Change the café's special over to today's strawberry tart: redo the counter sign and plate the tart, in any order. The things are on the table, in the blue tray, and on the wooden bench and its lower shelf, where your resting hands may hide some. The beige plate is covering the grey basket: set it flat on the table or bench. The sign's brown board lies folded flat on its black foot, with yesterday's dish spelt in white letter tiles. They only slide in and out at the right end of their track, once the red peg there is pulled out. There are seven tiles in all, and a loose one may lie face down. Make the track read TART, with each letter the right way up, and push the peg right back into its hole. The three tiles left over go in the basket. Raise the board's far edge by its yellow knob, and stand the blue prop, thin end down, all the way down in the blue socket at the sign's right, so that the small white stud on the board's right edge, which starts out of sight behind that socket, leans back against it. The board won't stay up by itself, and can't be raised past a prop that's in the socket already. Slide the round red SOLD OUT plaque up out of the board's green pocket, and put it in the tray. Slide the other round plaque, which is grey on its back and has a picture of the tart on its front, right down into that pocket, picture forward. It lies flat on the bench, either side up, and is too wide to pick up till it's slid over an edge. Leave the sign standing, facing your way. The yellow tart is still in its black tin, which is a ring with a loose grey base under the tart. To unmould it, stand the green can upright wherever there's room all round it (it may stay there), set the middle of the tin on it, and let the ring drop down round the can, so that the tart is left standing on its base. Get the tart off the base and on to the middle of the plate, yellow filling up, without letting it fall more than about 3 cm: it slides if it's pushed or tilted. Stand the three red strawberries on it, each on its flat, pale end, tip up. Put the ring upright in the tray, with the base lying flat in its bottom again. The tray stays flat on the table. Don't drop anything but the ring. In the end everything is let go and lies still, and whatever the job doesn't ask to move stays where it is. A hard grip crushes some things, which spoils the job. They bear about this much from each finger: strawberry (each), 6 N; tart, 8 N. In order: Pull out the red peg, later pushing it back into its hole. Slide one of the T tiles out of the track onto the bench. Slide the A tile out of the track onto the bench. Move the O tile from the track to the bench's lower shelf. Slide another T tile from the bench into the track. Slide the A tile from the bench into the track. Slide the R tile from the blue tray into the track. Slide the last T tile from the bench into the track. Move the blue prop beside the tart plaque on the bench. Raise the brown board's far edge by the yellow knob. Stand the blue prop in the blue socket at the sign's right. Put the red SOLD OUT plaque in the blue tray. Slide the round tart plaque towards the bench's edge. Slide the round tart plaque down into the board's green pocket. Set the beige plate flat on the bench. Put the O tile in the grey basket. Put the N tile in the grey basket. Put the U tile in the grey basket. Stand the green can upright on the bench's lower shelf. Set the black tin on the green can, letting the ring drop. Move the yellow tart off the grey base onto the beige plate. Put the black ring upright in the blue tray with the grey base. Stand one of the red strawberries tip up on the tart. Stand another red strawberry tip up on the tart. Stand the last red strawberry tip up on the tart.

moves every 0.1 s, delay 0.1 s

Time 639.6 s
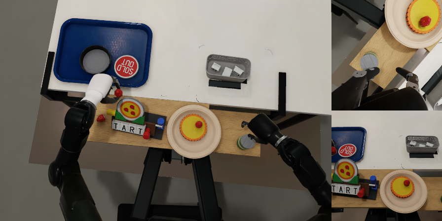C577 R576778293478598503444485582031e631741218 L455759326551586501504496600027e412755255

R522497492502504500500 L525500494501508500500
R521497493502504500500 L533504491500510500500e505498505
R521497493502505500500 L536505490500510500500e505497506
R513498495501503500500 L534506491501510501500
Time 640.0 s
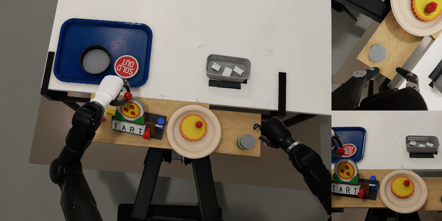C577 R587776290480598508451483585031e635737211 L466759322550587495516497599027e415755258

R504499497 L535507491501510501500
L536509490500510500500
L536511491500510500500
L537512491501510499500e513504504
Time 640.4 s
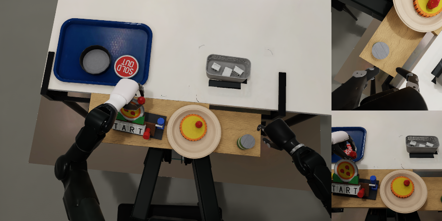C577 R588776290480598507451483586031e636736209 L478762319548587489527497596027e419756259

L535513491501510499500e511504504
L533515490500509500500
L535517490500510500500
L534517490500510500500
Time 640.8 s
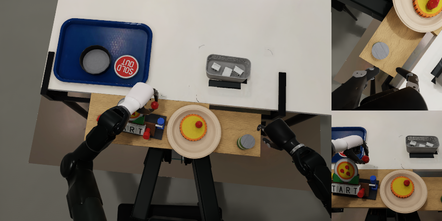C577 R588776290480598508451483586031e636736209 L489766316548587485537496593027e423757260

L533518491500509500500
L533519491500509500500
L531519491500509500500
L531522491500509500500
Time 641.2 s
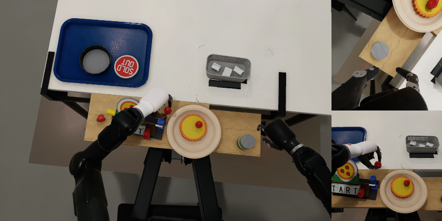C577 R588776290479598508452483586031e636736209 L502773312545586478550496587026e430761261

L531524491500509500500
L529523490500509500500
L526524491500509500500e512505500
L522524493500508500500e510504500
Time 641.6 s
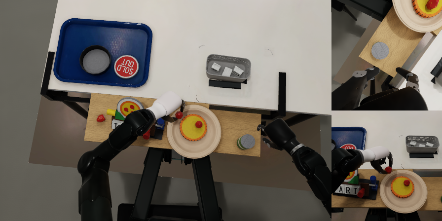C577 R588776290479598508452483586031e636736209 L511780310543587474558495581026e435763261

L518522493499507501500
L516517494499506500500
L513513495500505500500
L509511497500504500500
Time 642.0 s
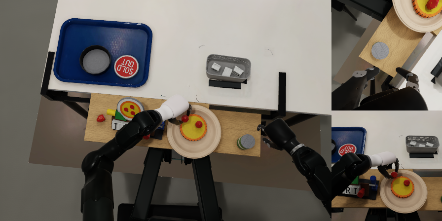C577 R588776290479598508452483586031e636736209 L516787308540587470565496576026e438764261

L507511498500503500500
L505510498500503500500
L505509498501503500500
L504510498501503500500
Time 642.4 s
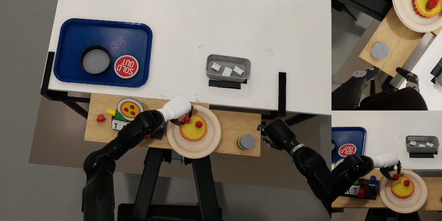C577 R588776290479598508452483586031e636736209 L518791307539587469568496573026e439765261

L504510498
L504510498500503500500
L504507498e498496503
L503504498e498496503
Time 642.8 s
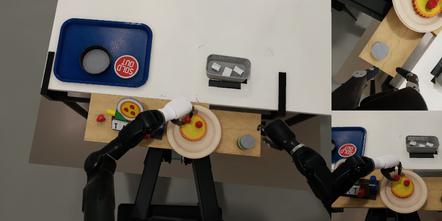C577 R588776290479598508452483586031e636736209 L520794307538586467570496571026e440765261

L501502499
hold
hold
hold
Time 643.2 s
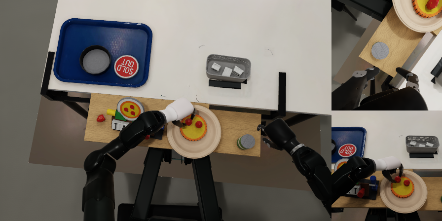C577 R588776290479598508452483586031e636736209 L520794306538587467571496570026e440764261

hold
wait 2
L501506499
L501511499
L500512499
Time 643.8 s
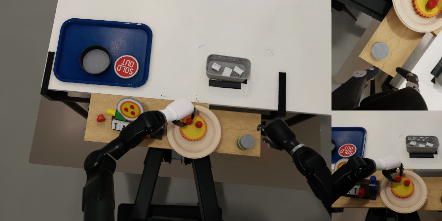C577 R588776290479598508452483586031e636736209 L520794307539587468571495571026e440764261

L500512498
L500512497
L500511497e497497502
L501509497e496495503
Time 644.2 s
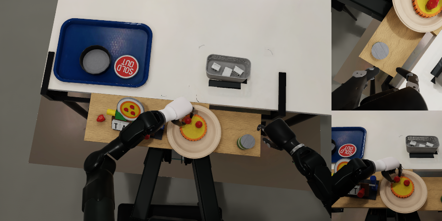C577 R588776290479598508452483586031e636736209 L520798307539587468570495571026e439765261

L499509498
L498507502
L499505500
L500504499
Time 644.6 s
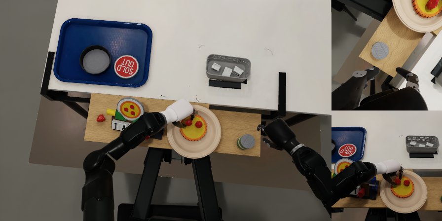C577 R588776290479598508452483586031e636736209 L520801307538586467571495571026e439764261

L500502498
L500502498499500501510
L500502498499500501510
L501502498499500500505
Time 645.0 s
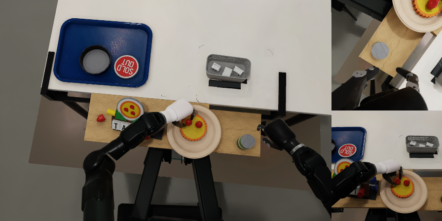C577 R588776290479598508452483586032e636736209 L520801307538586467570495571028e439764261

L501501498
hold
hold
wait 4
L500487501
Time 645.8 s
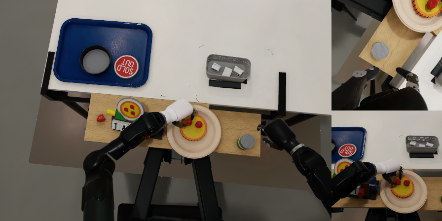C577 R588776290479598508452483586032e636736209 L520801307538586467570495571030e439764261

L499474501
L498461502502498498513
L494454504502495497513
L479454503501488496508
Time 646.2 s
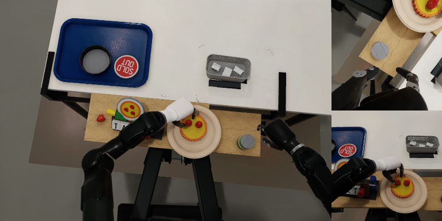C577 R588776290479598508452483586032e636736209 L520792306540586467569496572036e437762262

L467456503501483496500
L455461503500481496500
L448470502499481497500
L452478503500483497500
